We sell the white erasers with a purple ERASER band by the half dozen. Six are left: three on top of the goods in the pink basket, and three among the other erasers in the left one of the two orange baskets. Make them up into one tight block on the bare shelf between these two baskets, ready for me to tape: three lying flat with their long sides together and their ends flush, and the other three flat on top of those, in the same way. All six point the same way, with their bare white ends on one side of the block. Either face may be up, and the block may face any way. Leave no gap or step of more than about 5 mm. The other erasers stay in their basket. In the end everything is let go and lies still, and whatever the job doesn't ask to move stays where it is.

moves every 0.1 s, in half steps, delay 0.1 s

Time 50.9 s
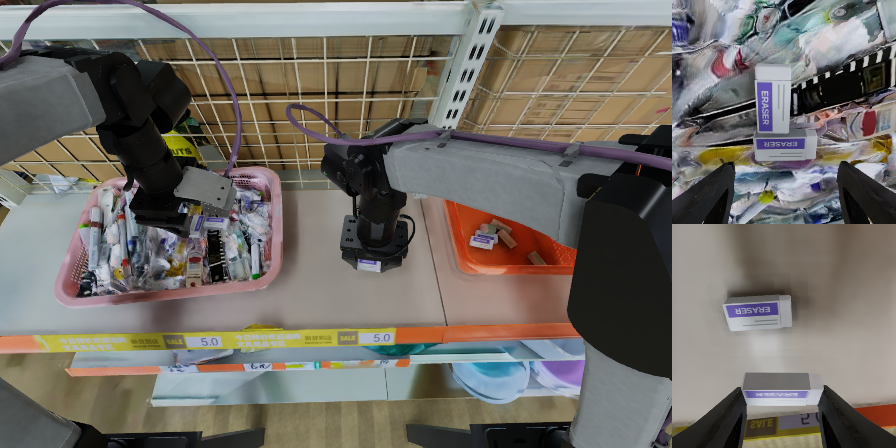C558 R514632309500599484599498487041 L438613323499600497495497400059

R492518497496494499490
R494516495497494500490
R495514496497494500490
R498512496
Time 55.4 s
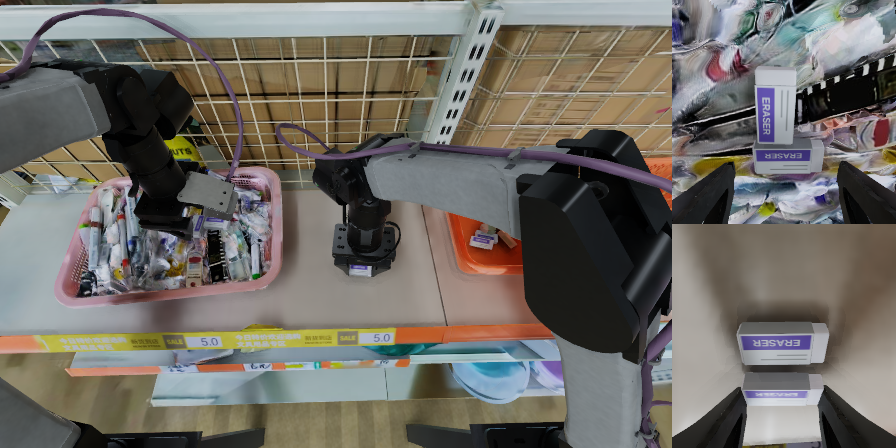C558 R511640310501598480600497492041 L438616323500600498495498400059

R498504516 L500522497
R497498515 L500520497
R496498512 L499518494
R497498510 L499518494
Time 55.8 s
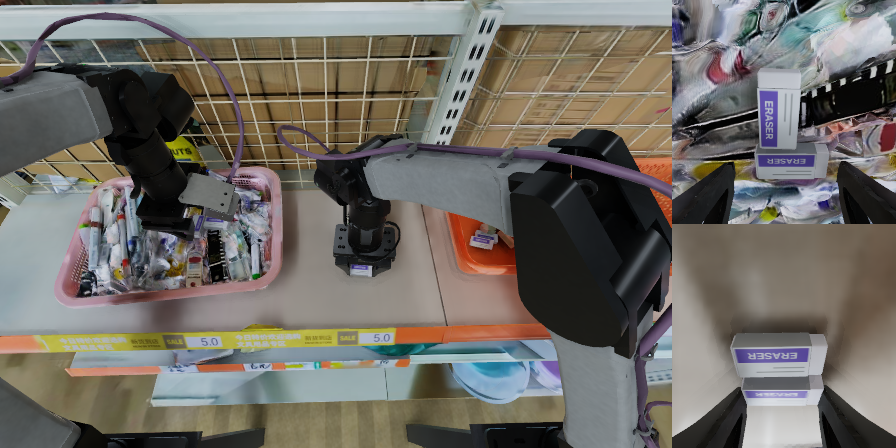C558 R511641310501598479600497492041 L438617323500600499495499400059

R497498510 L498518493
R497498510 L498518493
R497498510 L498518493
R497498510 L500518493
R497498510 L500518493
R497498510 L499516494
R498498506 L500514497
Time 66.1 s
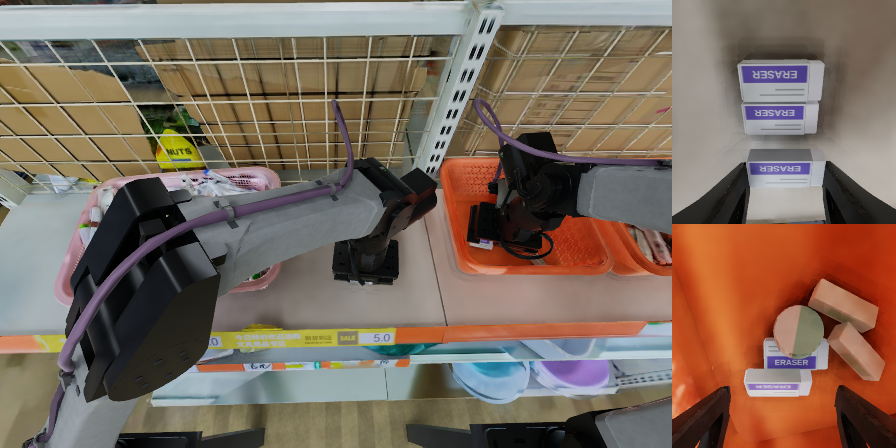C558 R573636326507597524597498477061 L512636305502600499600498491041

R497510500500498497500 L491522498
R497514500 L493516500
R498516499 L494516505499504502490
R497516498 L494516511
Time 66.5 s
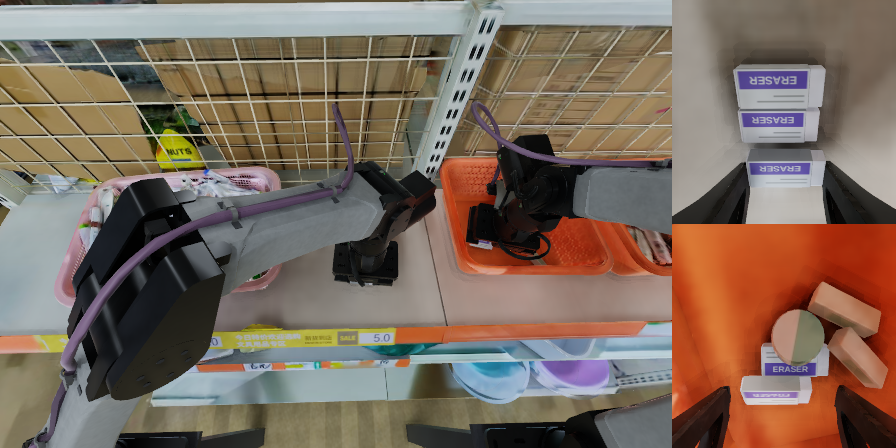C558 R574638326508597523597497477061 L511638305501600498600498490041

R496510499 L494514511499504502504
R494506501 L496508512
R494504501 L497500510
R494502498 L499498512
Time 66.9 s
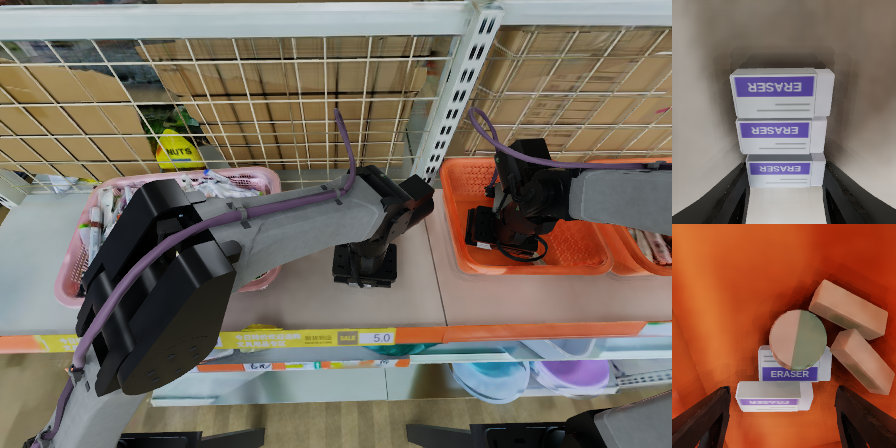C558 R574639327508597524597497477061 L511640306501600498599499490041

R495502496 L498500509
R495502496 L497500508
R495502496 L497500508
R495502496 L497500508
R495502496 L497500508
R495502496 L497500508
R494500498 L497500508
R494500498 L497500508
R494500498 L498500506
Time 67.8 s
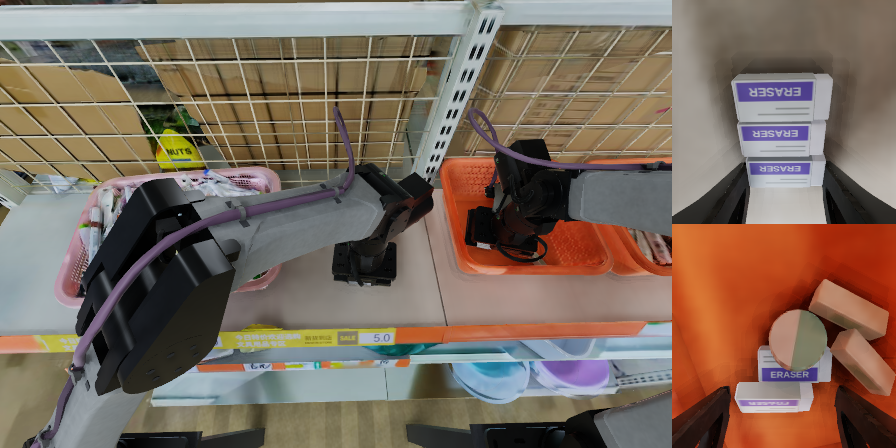C558 R574639327508597524597497477061 L511640306501600498599499489041

R496500499
R496500499
R496500499 L502500501502500501490
R496500499 L503500500500500500504
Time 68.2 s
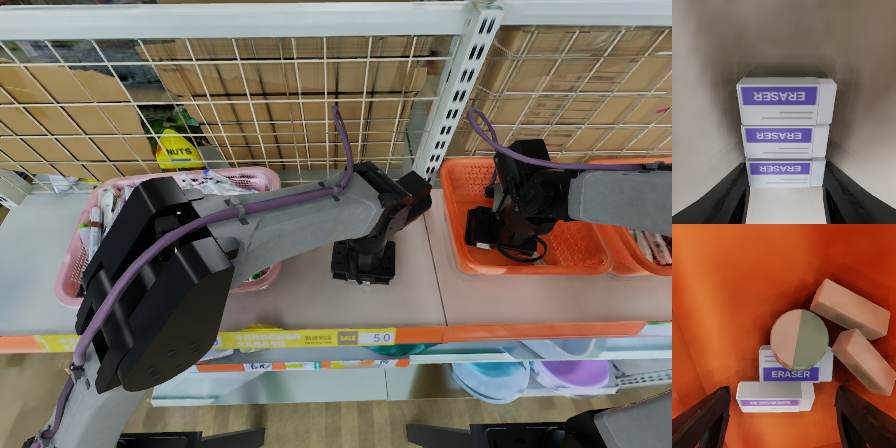C558 R574639327508597524597497477061 L511640307501600498599499489041

R497500498
hold
L500500497500500500490
hold
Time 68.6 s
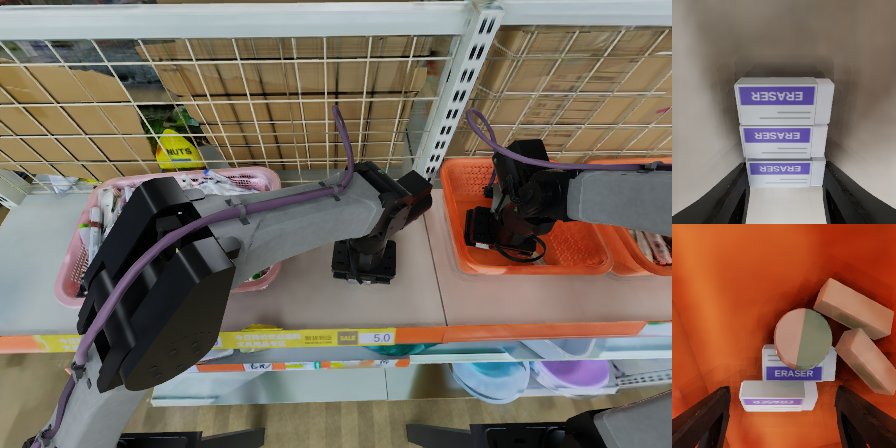C558 R573639327508597524597497478061 L511640307501600498599499489041

R498500499498500499472 L500500497500500500522
R498502499498500499472 L500500497500500500522
R500500500498500499485 L500500497500500500515
R500500500499502502493
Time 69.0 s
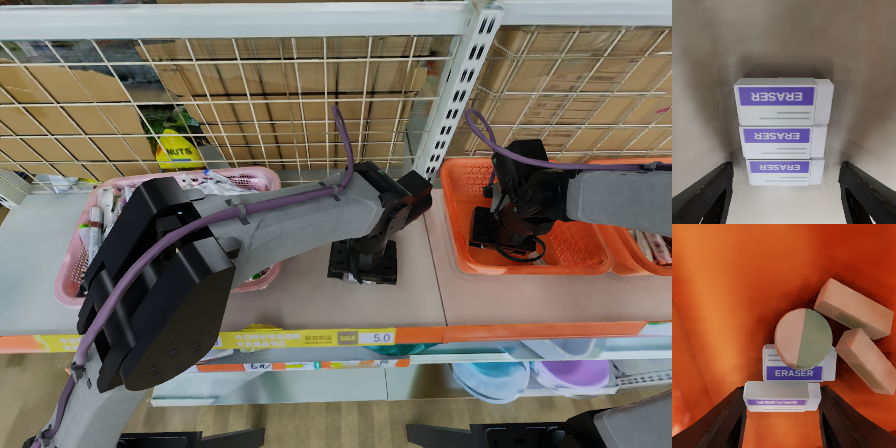C558 R573639327509597524597497478041 L511640307501600498599499489062

R501502498499502502493
R501502498499502502493
R499478504506502502490 L500468500505500496500
R498454509513500502490 L505436504509500492500
R494418508508500503490 L496408505509500492500
R491384506500498503490 L490382507509500492500
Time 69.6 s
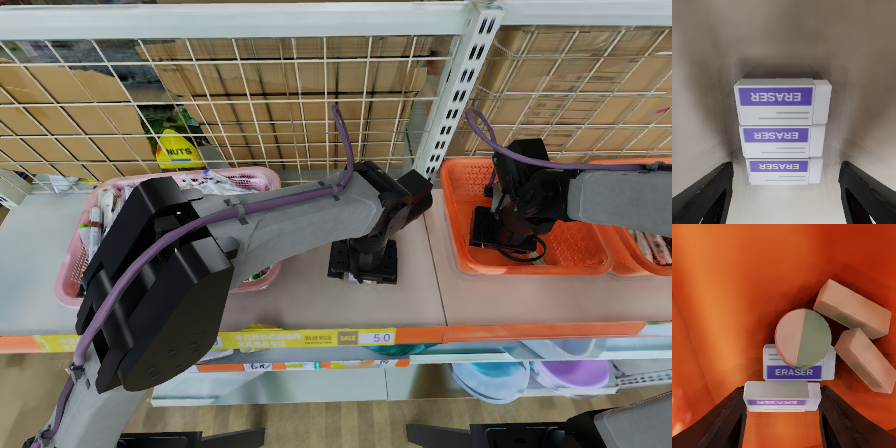C558 R573637326509596525597497478041 L511637307502600499599498489062

R485356507489498504490 L460372513505498494500
R479344502481496506490 L433374523
R466366482475496507490 L415394524
R454398461469496505490 L416412520499500502500
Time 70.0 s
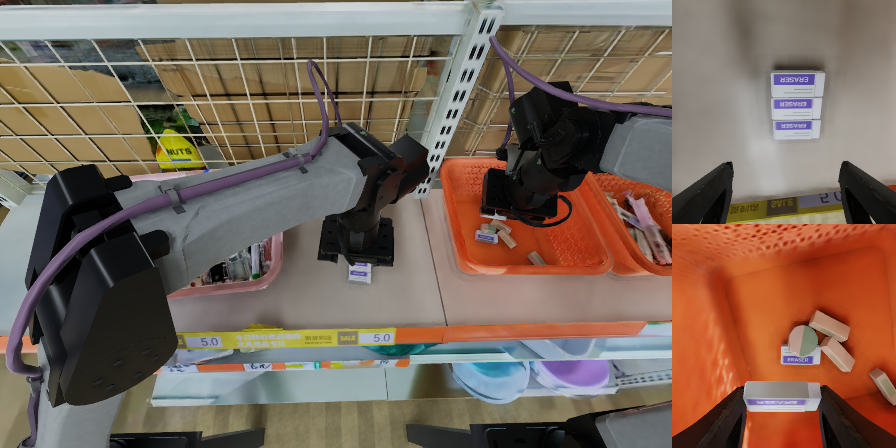C558 R569610333507597525598498480041 L503620312505600502599495491062

R445430450464496505490 L424428511
R432462450462498504490 L426440505
R425478457466500505490 L424440509499504502500
R415488460469502505490 L420440508
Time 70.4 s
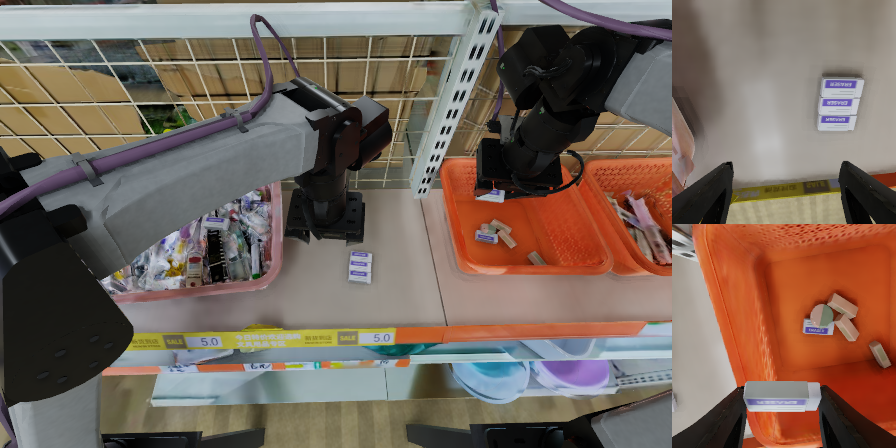C558 R560604330506599513599496485041 L493614315504600501600496491062

R441492469476504505490 L442454502
R445500474481506506490 L441462499497502500500
R441508476481508506490 L437466498
R423514480481506506490 L424464501
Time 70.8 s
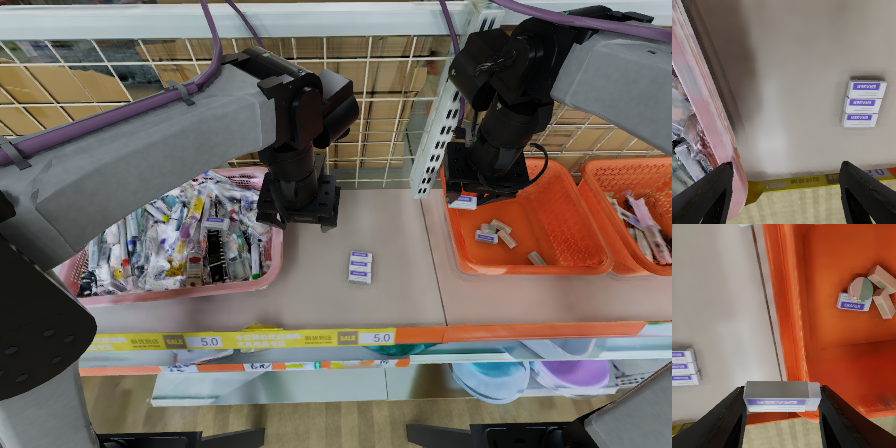C558 R548606326505600502599495487041 L483610318503600500600497492062

R435508484484504505490 L438464499
R436514482484504505490 L441464499500504500500
R439516482484506505490 L440470498
R427524484481506506490 L426474500
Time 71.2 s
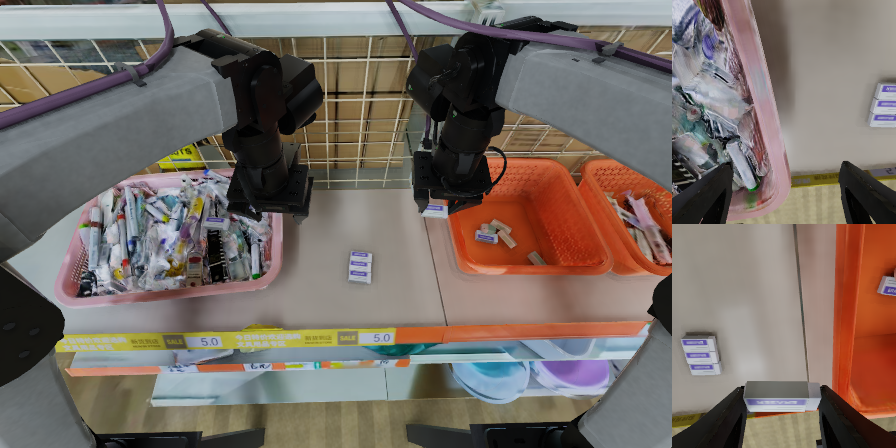C558 R539610325504600496599495489041 L475608320503600500600497491062

R442518484484504505490 L438476499
R441522482482504507490 L438476499500502500500
R441524482482506507490 L438478499
R430534483482504507490 L426480500
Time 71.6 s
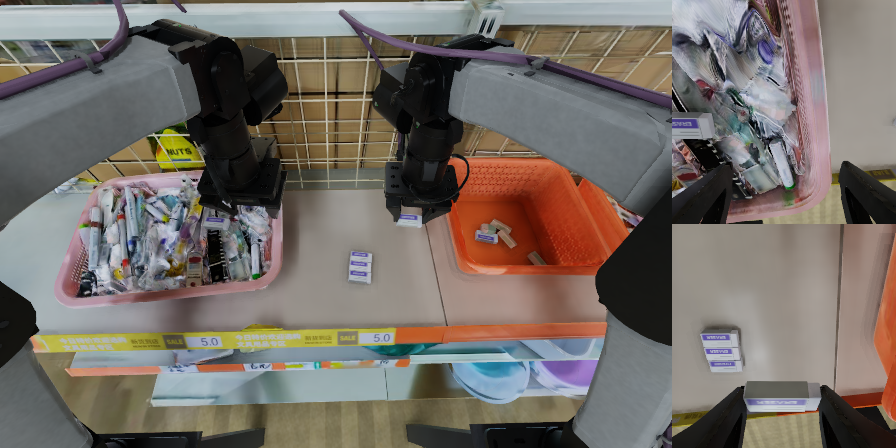C558 R528616324503599488599496491041 L463607322502600499600498492062

R443526483484504505490 L440480498
R446532482482504507490 L444486498500502500500
R452532487482504507490 L450492498
R451534489484504505490 L448496499
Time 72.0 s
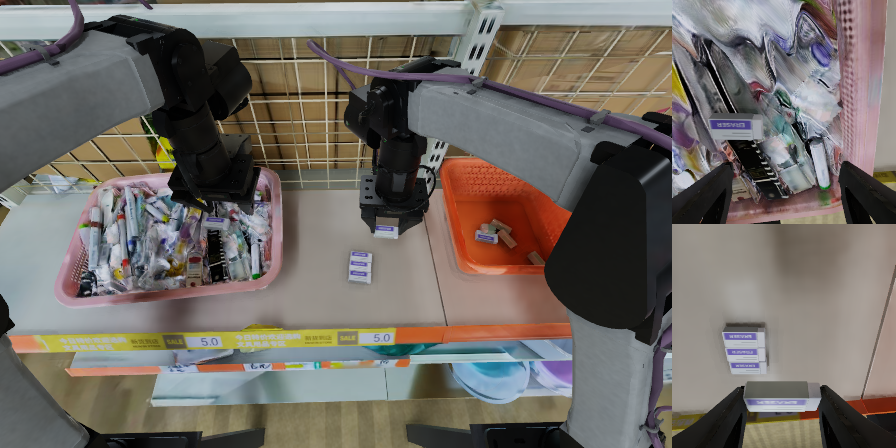C558 R519623322501598481600497492041 L454608323501600497600499493062

R456532485484504505490 L452494502
R466528485486504505490 L468496503506502499500
R476520489489504504490 L483500503507504498500
R482518497492504504490 L489504502507504498500
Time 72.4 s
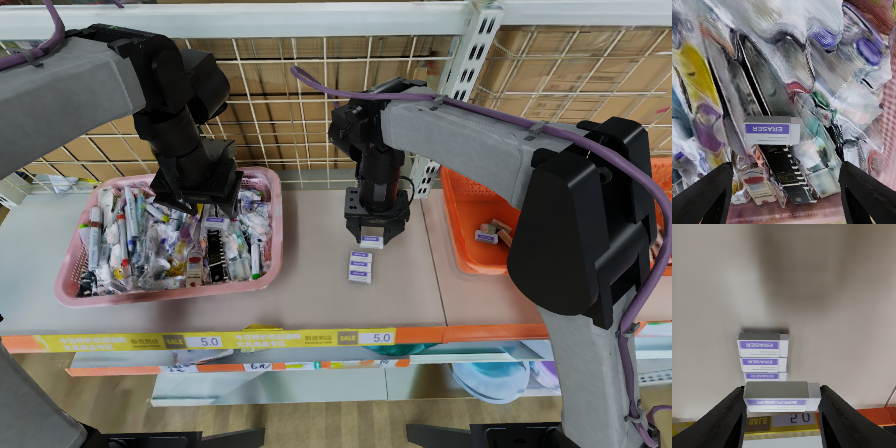C558 R515629320501597476600497493041 L449610323501600495600499493062

R484516498492504504490 L490502503507502498500
R484514498493504502490 L492498504507500498500
R482512497495504504490 L494494505508500496500
R482510497495504504490 L494496505507500498500
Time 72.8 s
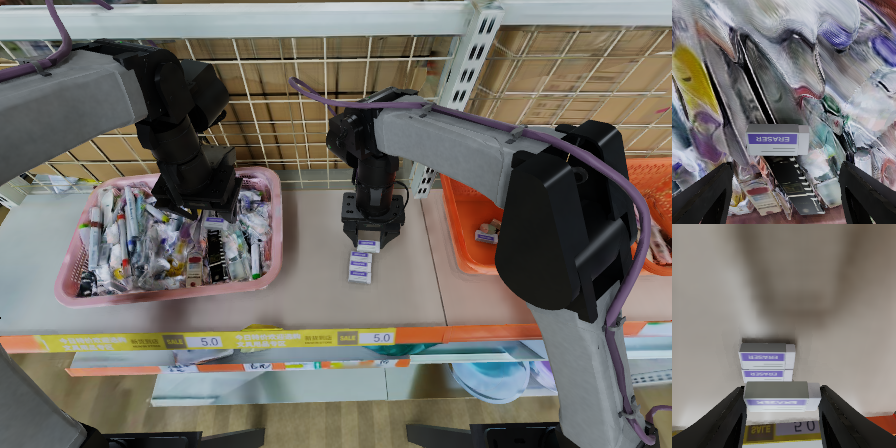C558 R514632320501597474600497493041 L448613323501600495600499492062

R484510495495504504490 L493498502507500498500
R488510496493504502490 L493494502507500498500
R491506496493504502490 L494492501507500498500
R491500496495504504490 L496486502507500498500
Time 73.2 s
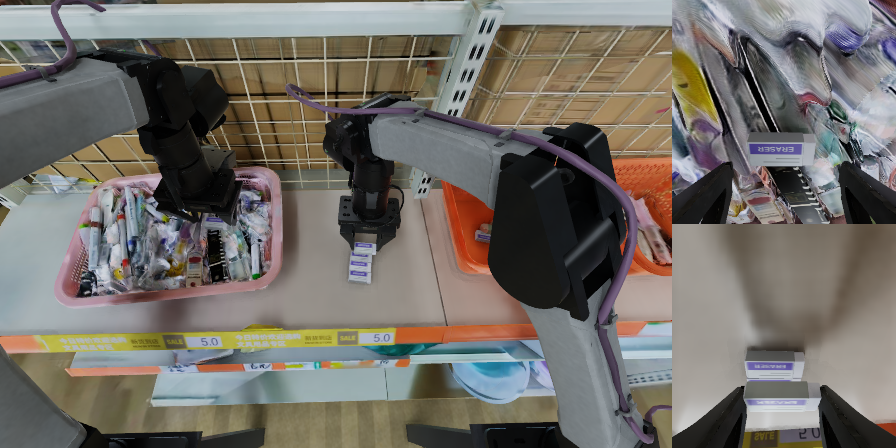C558 R513635320501596473600497493041 L447615323501600495600499492062

R492496497495504504490 L496482502507500498500
R492494497495504504490 L497482500507500498500
R492494497496504502490 L497482500507500498500
R492494497496504502490 L497480500507500498500
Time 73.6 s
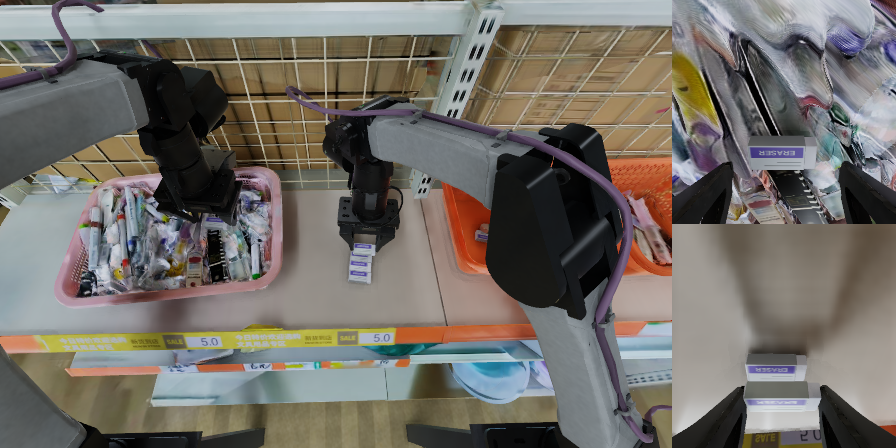C558 R513635320501596473600498493041 L447615323501600496600499492062

R495494496496504502490 L496480499
R495494496496504502490 L496480499
R495494496496504502490 L496480499
R494494495496504502490 L496482499
R495494496496504502490 L498482499
R495494496 L498484499
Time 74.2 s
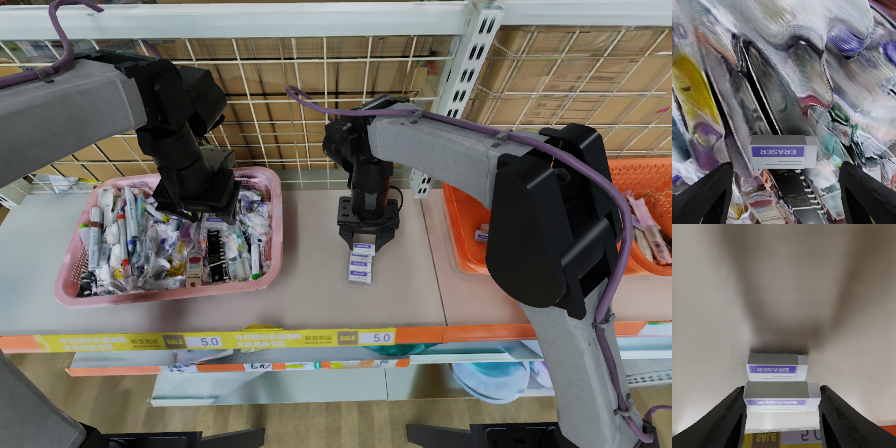C558 R513635320500596473600498493041 L447614323501600497600499491062

R495494496 L498488499
R495494496 L498490499
R496496495 L498490499
R496496495 L498490499
R496496495 L498490499
R498496496 L498490499
R498496496 L498492499
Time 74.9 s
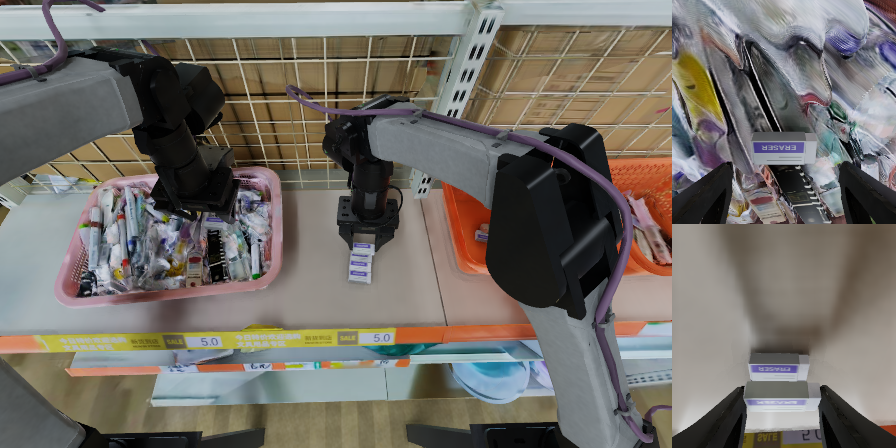C558 R513635320500596473600498493041 L447613323501600498600498492062

R496496495 L500494500
R498496496
R496496495
R496496495
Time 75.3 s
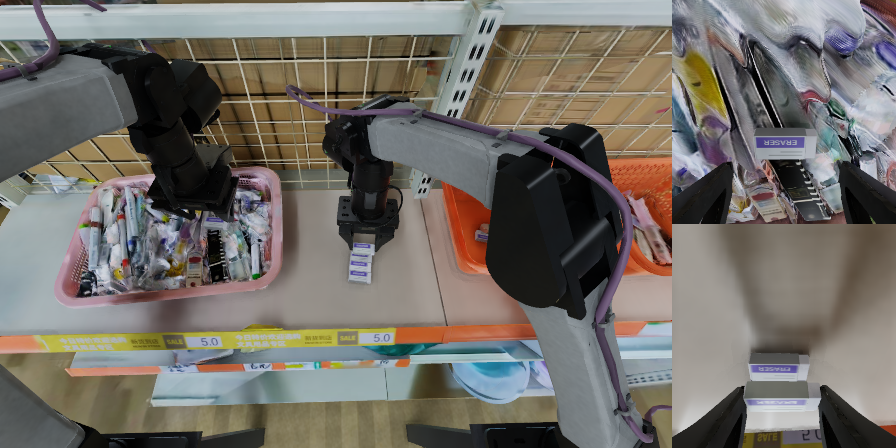C558 R512635320500596473600498493041 L447613323502600499600498492062

R494498491
R493502485
R492506487 L500512500
R495508486 L500520500
R496506489 L498526499
R499508492 L499524502
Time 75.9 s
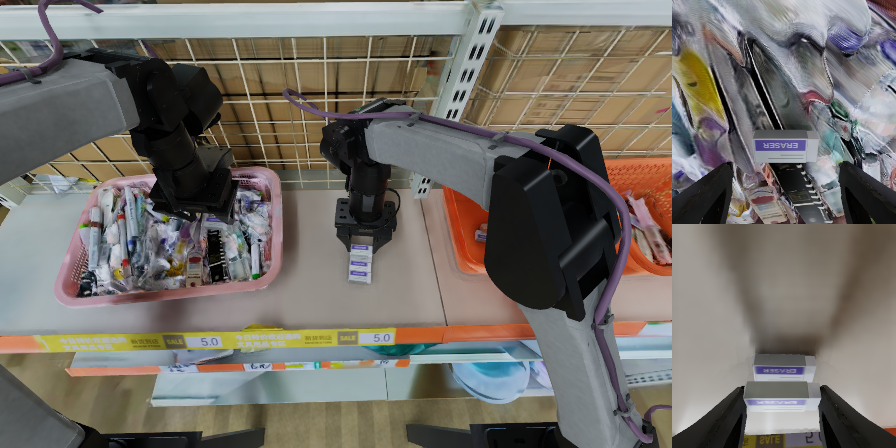C558 R511636320499596474600499493041 L446615322501600498600498492062

R500508490 L499522504
R500508490494502501490 L501516506
R500510487493502500490 L501518506
R499512484493502500490 L501518506
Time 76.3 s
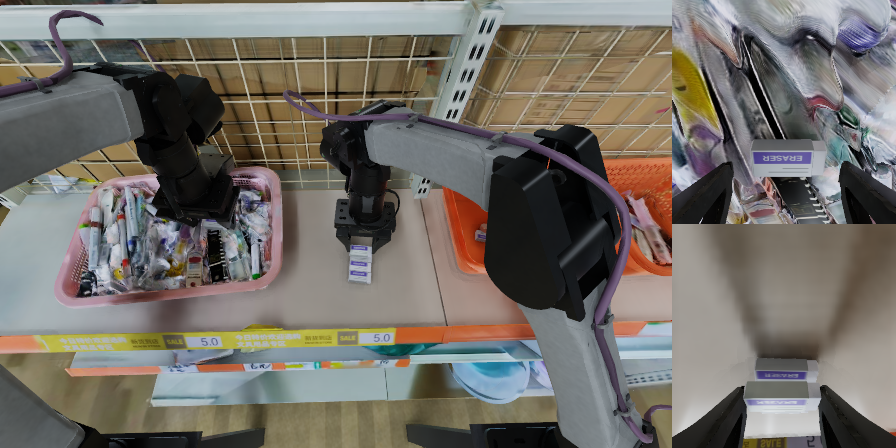C558 R511636320499597474600499493041 L446618323502600498600498492062

R501514486494502498490 L502516504
R502512484494502498490 L502512504
R501508486494502498490 L500508503
R501506488494502498490 L500508503
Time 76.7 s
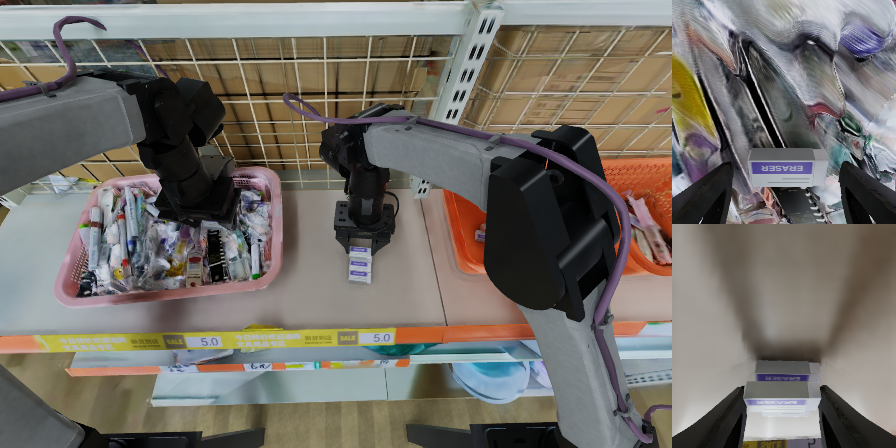C558 R511637319499596474600499493041 L446619323502600499600498492062

R503504490496502499490 L500508500
R503504490496502499490 L500508500
R503504490494502498490 L500508500
R502502491496502499490 L500508500
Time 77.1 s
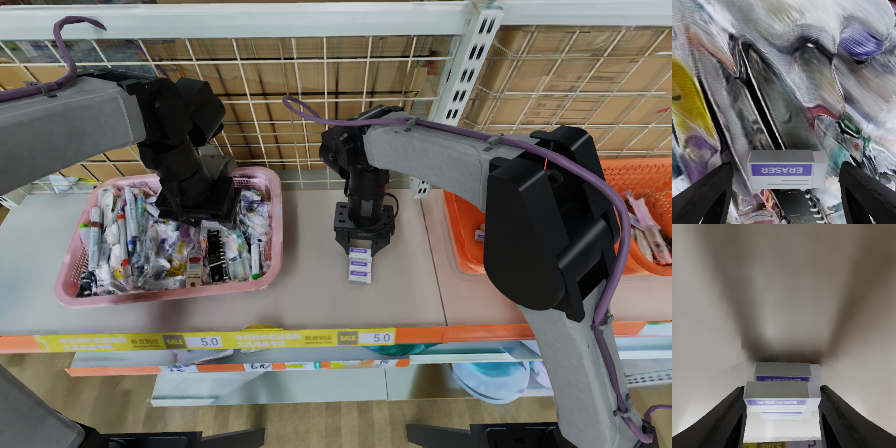C558 R511638319499596474600499493041 L446619323502600499600498492062

R502502491 L500508500
R502502491 L500508500
R502502491494502498490 L500508500
R503500490494502498490 L501506498
R503500490494502498490 L501506498
R503500490494502498490 L500506497
R506500489494502498490 L500506497
R508500489494504498490 L501506498
R508500489494504498490 L501506498
R508500489494504498490 L500506500
R506500492496502499490 L501506498
R505500494 L501506498
R504498495 L501506498
R504498495 L501504498
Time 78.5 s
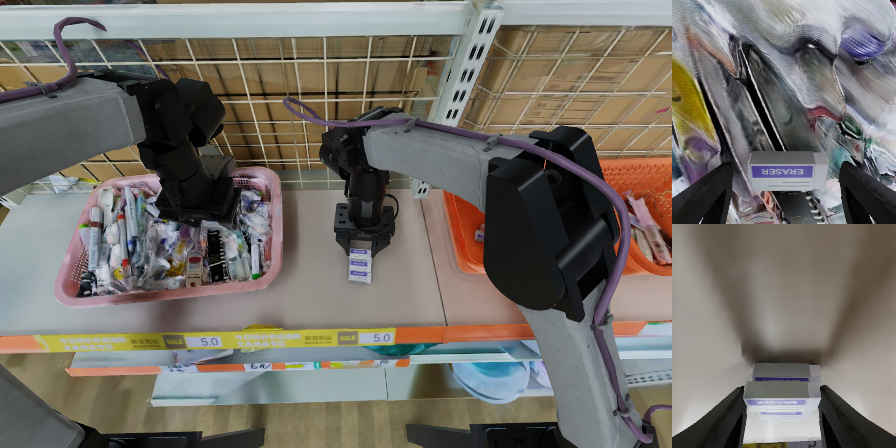C558 R511638319499596473600499492041 L446619323502600499600498492062

R504498495 L501504498
R505498496 L501504498
R505498496 L501504498
R505498496 L501504498
R504498495 L500504500
R504498495 L500504500
R504498495 L500504500
R505498496
R505498496
R504498495
R504498495
R502500497496502499521 L500502500497498500472
R504500498496502499521 L500502500497498500472
R504498498497502500515 L500502500499498502485
L500502497499498502494
